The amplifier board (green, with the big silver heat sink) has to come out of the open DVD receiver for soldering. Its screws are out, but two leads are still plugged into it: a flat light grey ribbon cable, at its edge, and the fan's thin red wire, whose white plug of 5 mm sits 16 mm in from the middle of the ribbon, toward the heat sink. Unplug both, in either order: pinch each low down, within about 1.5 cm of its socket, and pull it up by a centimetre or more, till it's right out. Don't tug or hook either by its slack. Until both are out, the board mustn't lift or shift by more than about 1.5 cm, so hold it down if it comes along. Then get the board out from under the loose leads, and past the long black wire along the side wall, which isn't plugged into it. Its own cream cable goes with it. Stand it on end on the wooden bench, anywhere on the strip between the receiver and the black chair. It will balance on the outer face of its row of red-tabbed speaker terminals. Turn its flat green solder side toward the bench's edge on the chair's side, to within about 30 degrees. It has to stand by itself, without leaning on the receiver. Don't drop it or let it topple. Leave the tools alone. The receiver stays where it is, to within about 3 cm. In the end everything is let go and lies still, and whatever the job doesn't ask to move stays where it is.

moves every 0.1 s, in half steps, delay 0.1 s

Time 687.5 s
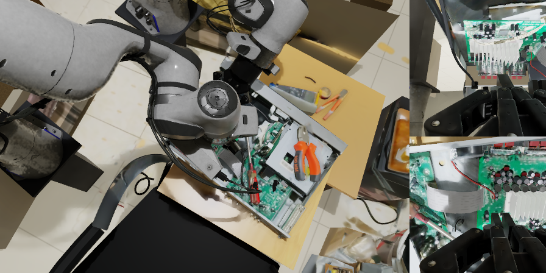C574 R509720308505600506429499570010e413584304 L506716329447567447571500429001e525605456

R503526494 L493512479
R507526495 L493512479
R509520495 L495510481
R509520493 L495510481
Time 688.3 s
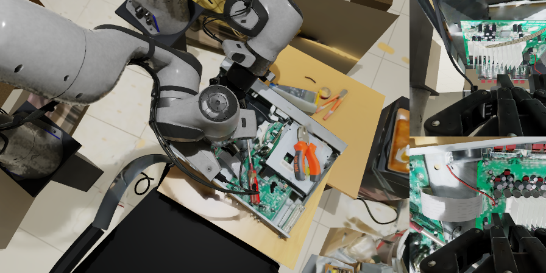C574 R509725308504600507429498570010e416585304 L504719326447567448570500429001e529607451

R509522495 L495510481
R509524495 L493512481
R509520495 L494510483
R509520495 L494510483
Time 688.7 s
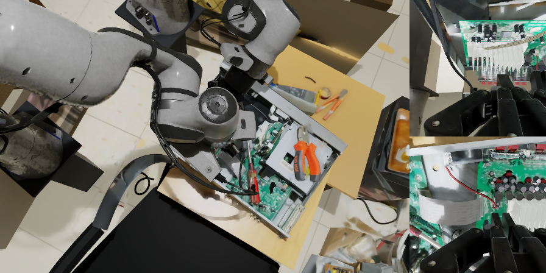C574 R509727308504600506429498570010e418586304 L503721325447567448570500429001e531608449

R510520497 L494510483
R510522497 L493512481
R510520497 L494508483
R510520497 L495510481
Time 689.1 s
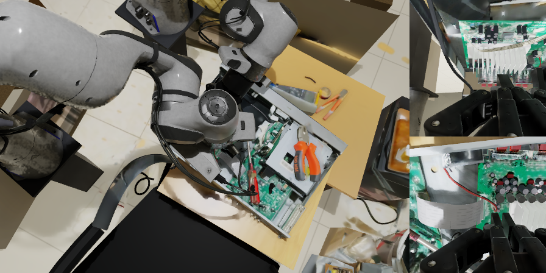C574 R508729308504600506429498570010e419587304 L501722324447567448570500429001e532609447

R512522498 L495510481
R512522498 L495512481
R512524500 L493512481
R510526499 L493512481
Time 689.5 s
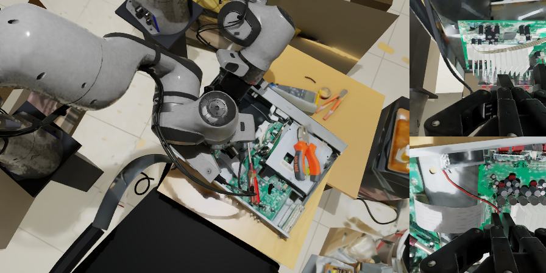C574 R509732308504600506429498570010e421588303 L500724323447567448570500429001e534610445

R510522499 L495510481
R508520499 L496510483
R507518497 L496508485
R505516497 L497506490
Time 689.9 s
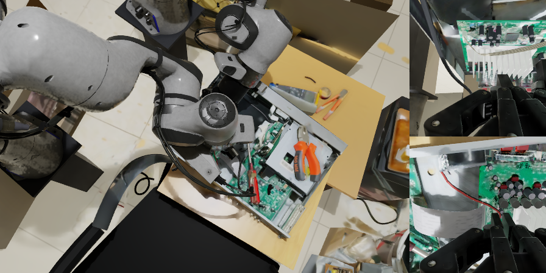C574 R509734308504600506429498570010e422589303 L499725321447567448570500429001e535611443

R503514496 L499504490
R503512496 L501504492
R503510496 L501502492
R503510496 L501502492
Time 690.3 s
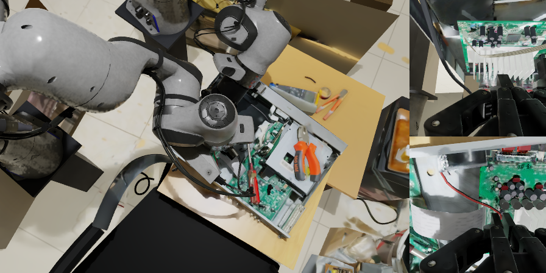C574 R509734308504600506429498570010e423589303 L499726321447567448570500429001e536611442

R503508496 L501502492
R503508496 L501502492
R500504498 L499500492
L499500494
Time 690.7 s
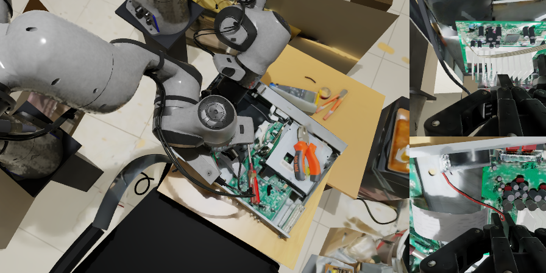C574 R509736307505600506429500570010e423590303 L499726321448567447571500429001e536611442

hold
hold
hold
hold
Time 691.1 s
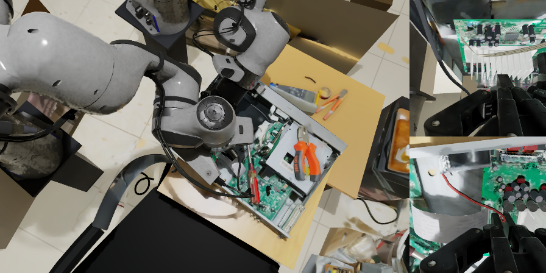C574 R509736308506600506429500570010e423590303 L499726320448567447571499429001e536611441

hold
hold
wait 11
R498502500500500500491 L500502500
R500502500500500500491 L500504500
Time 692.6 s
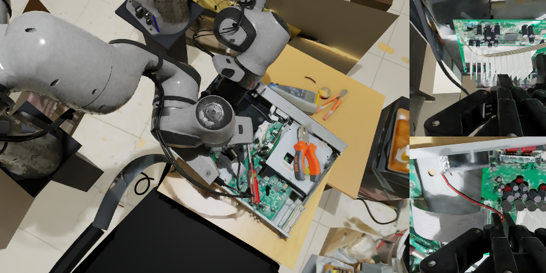C574 R509735308506600506429500570008e423589303 L499726320448567447571499430001e536612441

R500500500500500500493 L500506500
L500508500
L500508500
L500508500
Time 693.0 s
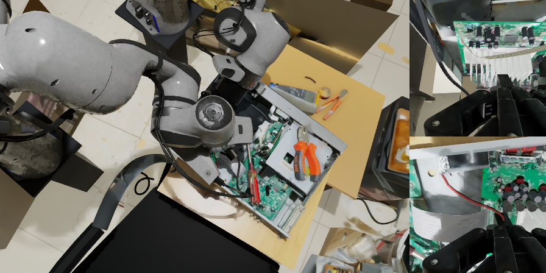C574 R509735308506600506429500570004e423589303 L499727320448567447571500430001e536612441

L500506498
L500506500
L500506500
R500498500 L500506500
R500496500 L500506500
R500494500 L500506500
R500492500 L500506500
R500490500 L502506502
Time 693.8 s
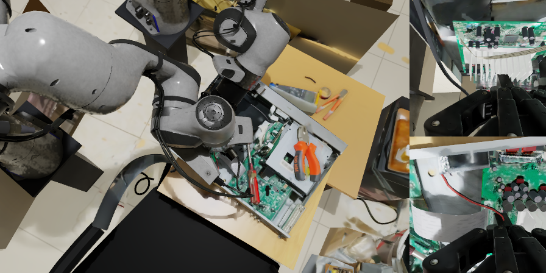C574 R509735308506600506429500570004e423589303 L499727320448567447571500430001e537612441

R500488500 L502506502
R500486500 L502506502
R500482500 L502506502
R500482500 L502506502
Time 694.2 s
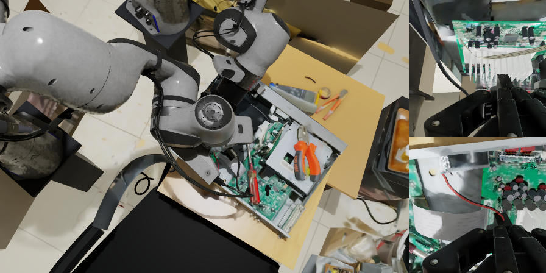C574 R509735308506600506429500570004e422589303 L499727320448567447571500430001e537612441

R500478500 L502506502
R500478500 L502506502
R498476500 L502506502
R496478499 L502506502
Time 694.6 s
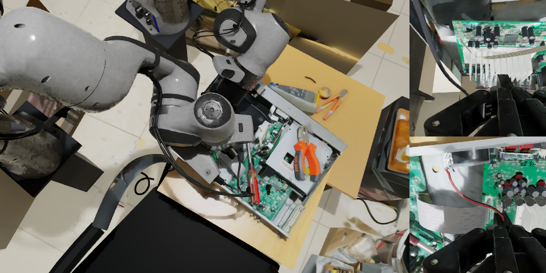C574 R510732308508600506429501570004e421588303 L499727320448567447571500430001e537612441

R494480499 L502506502
R494480499 L502506502
R492480499501502504514 L502506502
R492480499501502504514 L502506502
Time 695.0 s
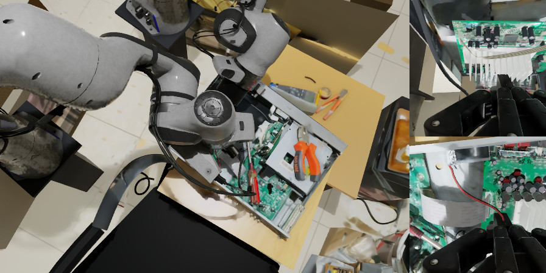C574 R510729308508600506429501570004e419587303 L499727320448566447571500430001e537612441

R492476499503502508513 L502506502
R494474501503504510500 L502506502
R500470502508506517500 L501504504
R508468501511508522500 L501502504
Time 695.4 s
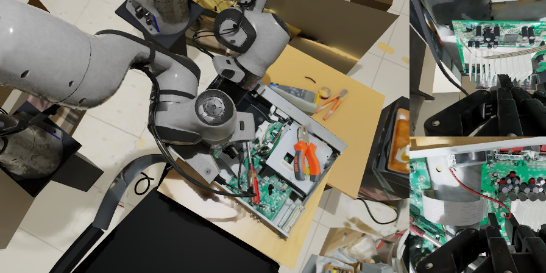C574 R509726307505600507429499570018e417586303 L499727320448567447571500430001e537612441

R521468493516512529500 L499500504
R530472486520514533500 L499498506503500496500
R537482481520514533510 L499496506
R541496482518512529510 L499496506505500495500
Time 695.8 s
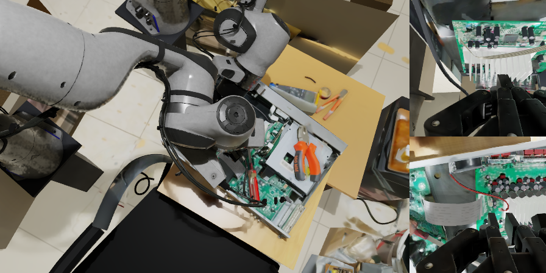C574 R509719305491599514435484574020e418586301 L499727320448566447571500430001e537612441

R540510486515508524507 L499494506505500495500
R538516489513506522500 L499494506505500493500
R533516497510504518500 L501494508505500495500
R531516496508508515519 L501494508507500493540
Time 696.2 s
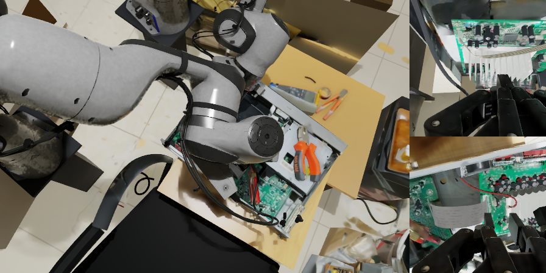C574 R512718301482596519440474575027e423589298 L498727320448567447571499430001e537612440

R527514494508512515519 L501494510509500493540
R525514491506516515516 L499494510509500491540
R526512489504520515506 L499498510509500493540
R523512493495550522500 L499500510509500493540
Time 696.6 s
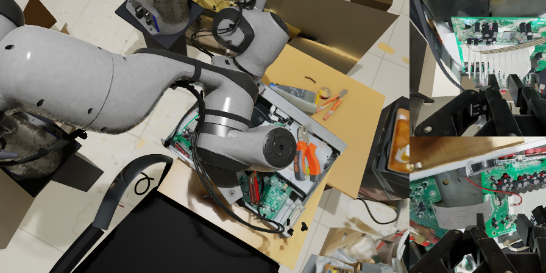C574 R513719300479595522443470576046e426592297 L499726320450569448571499430026e535609439

R520512499486580526500 L499502508507500493540
R518512503477610533500 L499502504507500493540
R515512506471628536500 L499502504507500495540
R513510510468634540500 L500502502505498497531
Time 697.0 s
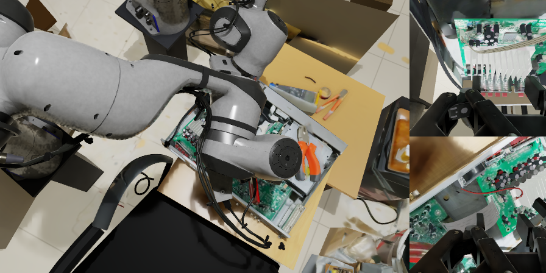C574 R514719299478594525488472595046e428593297 L499726320452573452571499429068e532605436

R513510510466636540500 L500500502502498498521
R513510508471622536500 L498500502502498500512
R513510506473608533500
R512510504480580525500
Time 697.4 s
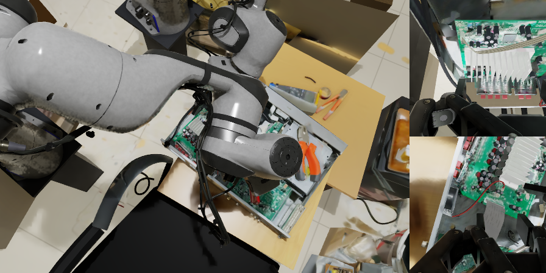C574 R514719299478594524550489586046e428593300 L499726321453575453571500429089e531603435

R512510504485558520500
R512510504492536515500
R511510506494522511500
R511512506497514510500
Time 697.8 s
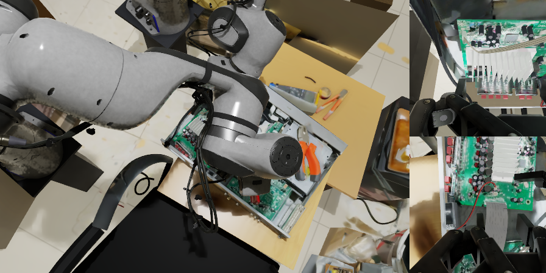C574 R514719299478594524566497575046e428593301 L498726321453574453571500430089e531603435

R511512506499510508500
R511512506499510508500
R512510504499508508500
R512510504499506506500
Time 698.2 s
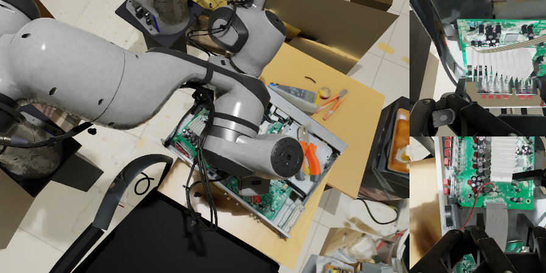C574 R514719299477594525569498572046e429594301 L498726321453574453571500430089e531603435

R510508503
R506504501
hold
hold
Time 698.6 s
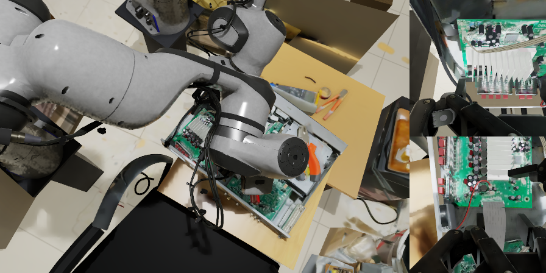C574 R516721300475594525571500571046e431596301 L498726321453574453571500430089e531603435

R498496500
R498496500
R496498501
R496498501
R496498501
R496498501
R496498501
R496498501
R496498501
R496498501
R496498501
R496498501
R496498501
hold
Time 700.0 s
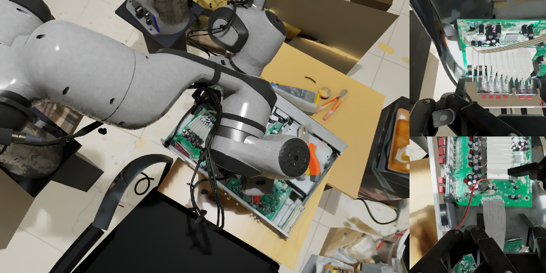C574 R516721300475594525571500571046e431596301 L498726321453574453571500430089e531603435

hold
hold
hold
hold
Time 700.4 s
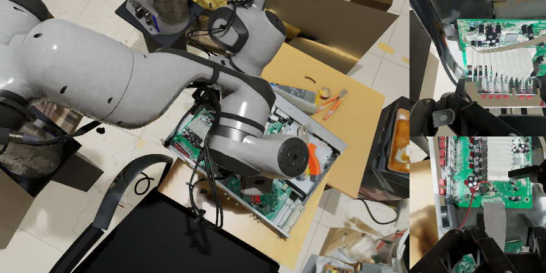C574 R515720300475594525571500571046e431596301 L498726321453574453571500430089e531603435

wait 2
R504506501 L500500498
R504510503 L500502498
R503516505 L501504496
R503520505 L501506496
R506522503 L499508496
R506524503 L499512496
R508528503 L499514494
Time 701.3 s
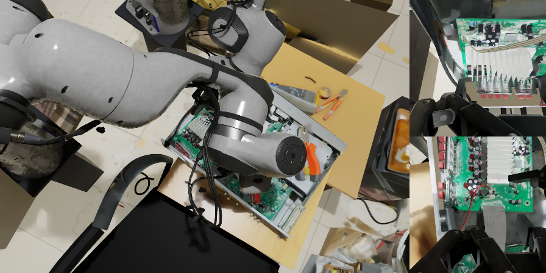C574 R514721301475593525570500571046e431596302 L498726321453574452571500430089e531603435

R508528503 L499516494
R508532503 L497518493
R508534503 L499518492
R508532503 L499518492
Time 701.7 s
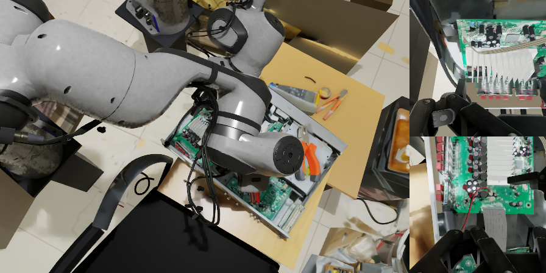C574 R514723302475594525571500571046e431596302 L498727320453574452572500430089e532604434

R508532503 L499518492
R508532503 L501520490
R508532501 L501520490
R508534501 L501520490
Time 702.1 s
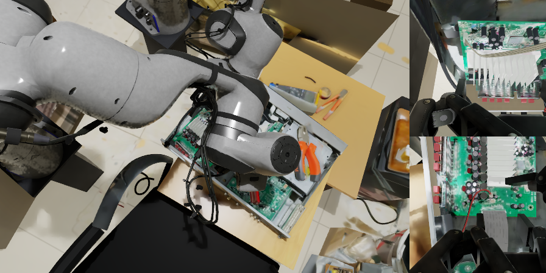C574 R513726303475593525571500571046e432597302 L497728320453574452572500430089e533605433

R508534501 L502520488
R508532503 L504520488
R508532503 L504520488
R506534503 L504520488
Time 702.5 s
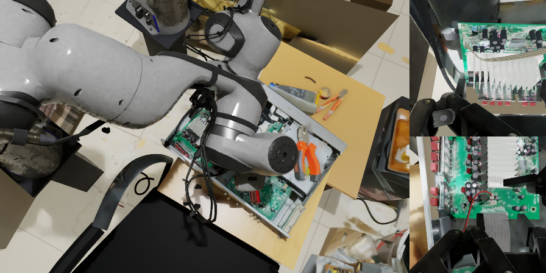C574 R513729303475593525571500571046e433597302 L497730320453574452572501431089e534606431

R506532501 L503520490
R506532501 L503520490
R506532501 L501520490
R508528501 L503518490
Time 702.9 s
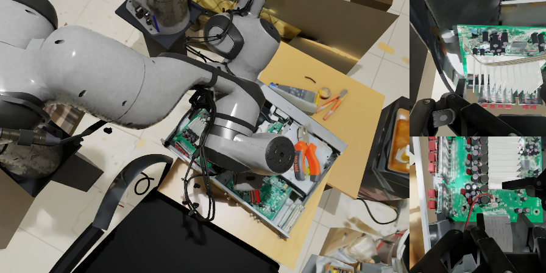C574 R512731304475593525571500570046e433598302 L496731319453574452572501431089e535607430

R506528501 L503516492
R504526499 L503516492
R502524498 L503516494
R503522496 L503516494
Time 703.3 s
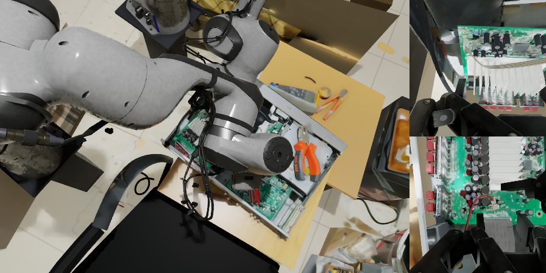C574 R511733304475593525571500570046e434598302 L496732319453574452572501431089e535607429

R505518497 L503514494
R508516497 L505512495
R508514497 L505512495499504496500
R510514497 L507512495499504496500
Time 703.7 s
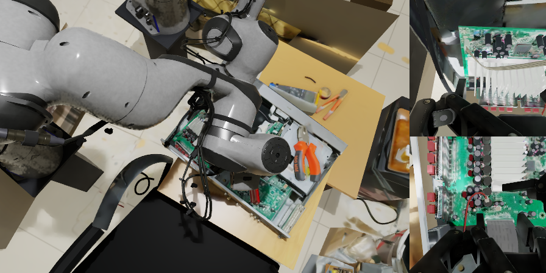C574 R511733304475593525571501570046e434598302 L495733319453574452572501431089e536608428

R510514497 L505510495
R508514497 L505506497
R507512497 L503502496
R506508499
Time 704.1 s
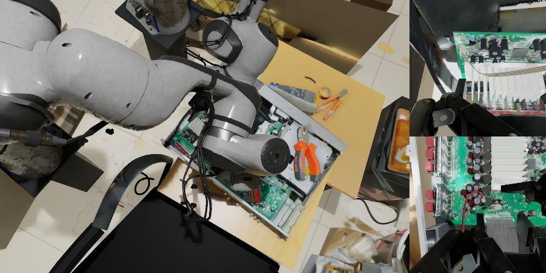C574 R511735304475594525571500571046e434599302 L496734318453575453571500430089e536608427

R506502499
R506500499
R506498499
R504498499
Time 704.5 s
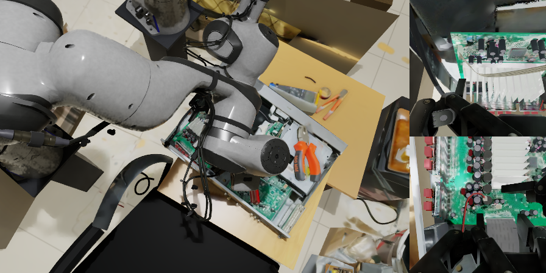C574 R511735304476594525571500571046e435599302 L496734318453575453571500430089e536608427

hold
hold
hold
hold
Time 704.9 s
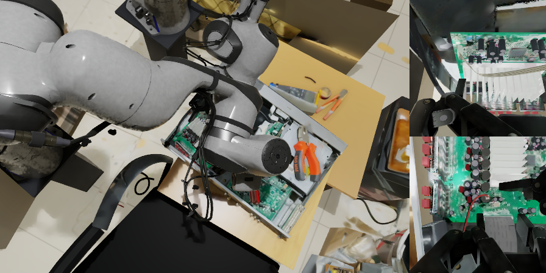C574 R512735304476594525571499571046e435600302 L496734318453575453571499430089e536608427

hold
hold
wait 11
R500500502500500500460 L500500502500500500460
R500500502500500500460 L500500502500500500460
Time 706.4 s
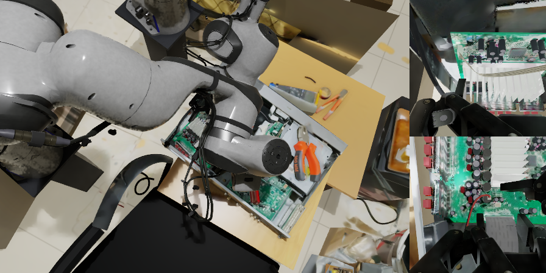C574 R512735304475594525571500571045e435600302 L496734318453575453571500430088e536608427

R500500502498500500460 L500500502500500500460
R502500502498500500466 L500500502500500500460
R500500502498500500466 L500500500500500500460
R500500502500500500466 L500500500500500500460
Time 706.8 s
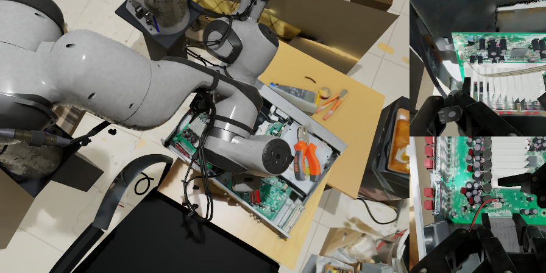C574 R512735304475594525571500571035e435600302 L496734318453575453571500430077e536608427

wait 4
R500498502
R500496500
R502494500
R502490500
R502486500
R502482498
R502478498
R505474497
R505470495
R505466493
R505466491
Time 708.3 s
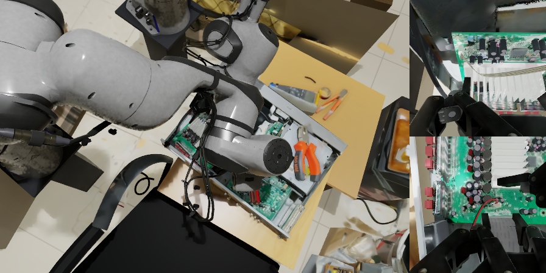C574 R512734304475594525570500571035e435599302 L496734318453575453571500430077e536608427

R505464491
R505466491498500498518
R501470490498502498518
R499472492498500500518
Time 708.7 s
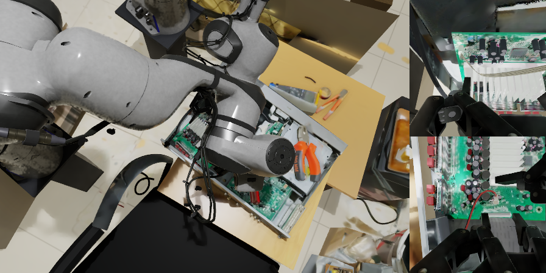C574 R513732303476594525570500571038e434599302 L496734318453575453571500430077e536608427

R495472491500500500510
R494464487
R494456483
R493448479
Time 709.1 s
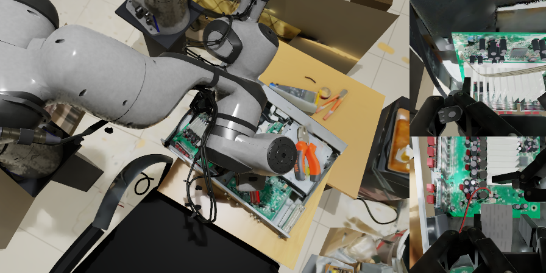C574 R514729303476594525570499571052e433598302 L496734318453575453571500430077e536608427

R493446475
R491450475
R491458477
R489464478
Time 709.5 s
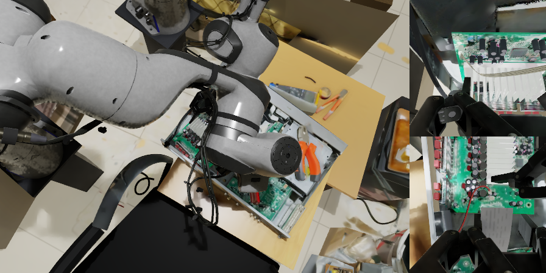C574 R514723302476594525570498572052e431596302 L496734318453575453571500430077e536608427

R489470480
R489470480
R491470479
R491468479
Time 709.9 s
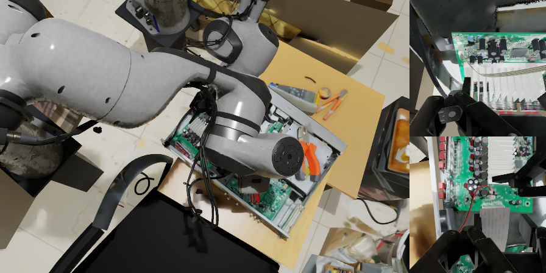C574 R514721301476594525570498572052e430595301 L496734318453575453571500430077e536608427

R491474480
R490478482
R490484484
R490486484
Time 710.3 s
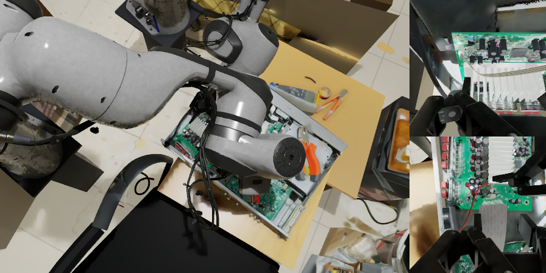C574 R514719300476594525570498572052e429594301 L496734318453575453571500430077e536608427

R490488484
R490488484
R492488487
R493490493
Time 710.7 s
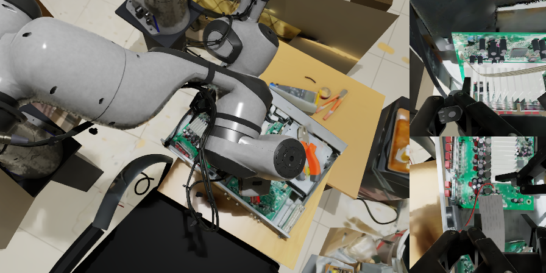C574 R514718299476594525570499572052e429594301 L496734318453575453571500430077e536608427

R496494499
R496500501
R495504503
R495504503
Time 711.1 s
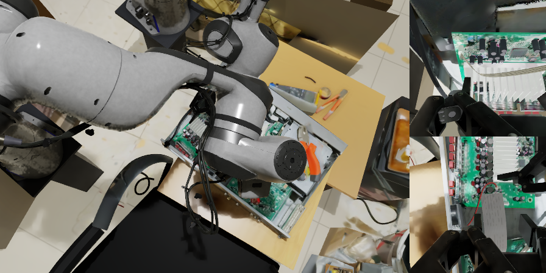C574 R513717298476594525570499571052e428593300 L496734318453575453571500430077e536608427

R497504504
R499502504
hold
hold
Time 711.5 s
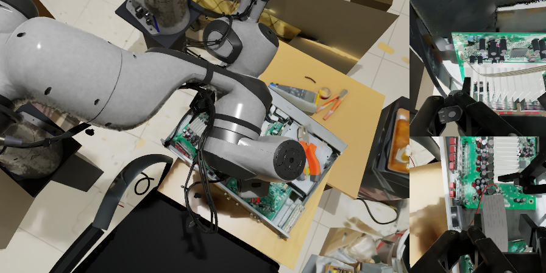C574 R513717298475594525570500571052e428593300 L496734318453575453571500430077e536608427

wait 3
R490480486497500495500
R480460473493500493500
R467438461490500488500
R460424452490500486500
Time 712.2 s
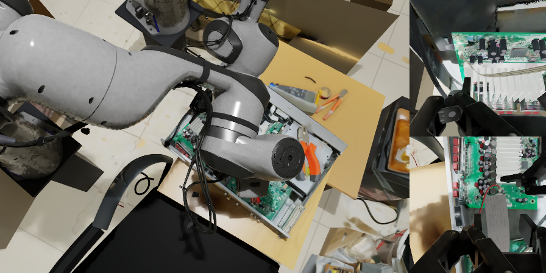C574 R512715297476594523570500572052e425591300 L496734318453575453571500430077e536608427

R454422451490500486500
R452422453490500486537 L501498504
R450426453490498484537 L503494507502498500490
R450428453490498484535 L507492509504498501490
